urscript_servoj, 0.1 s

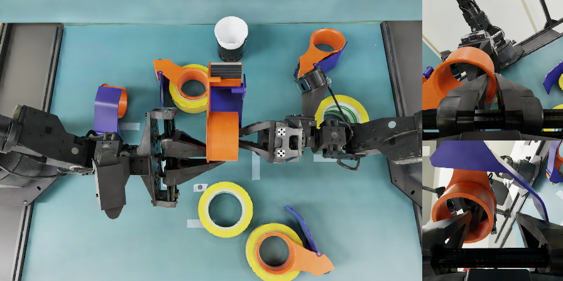R joints -1 2 52 2 -55 70, -1 -16 217, 1 100 2, 33 2 -94, 62. L joints -9 -2 48 -9 -47 38, -35 7 237, -1 -100 0, -85 1 -53, 6. Camera -135 -4 679, 28 4 -96, 1 -100 -4
servoj([-0.0095, 0.0267, 0.9133, 0.0278, -0.9676, 1.2284]) # right
rq_move(3) # right
servoj([-0.1533, -0.0287, 0.8452, -0.1643, -0.8240, 0.6636]) # left
rq_move(232) # left

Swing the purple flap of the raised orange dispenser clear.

servoj([-0.0176, 0.0231, 0.9156, 0.0230, -0.9624, 1.2309]) # right
rq_move(0) # right
rq_move(255) # left
